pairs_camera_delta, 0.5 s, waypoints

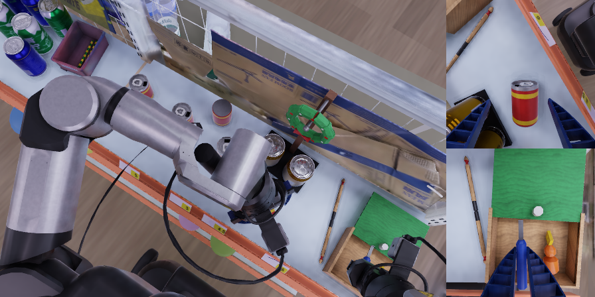R 322 269 733, 17 -2 99, 86 48 -14, 15. L 101 144 756, 28 40 87, -87 48 6, 84. Camera 843, 0 -29 -96

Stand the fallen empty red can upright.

R: rotation rx=-0.1 ry=+0.0 rz=+0.0 grip=-15 | L: position x=-1 y=+10 z=+51 rotation rx=+23.8 ry=-12.9 rz=-1.6 grip=+1
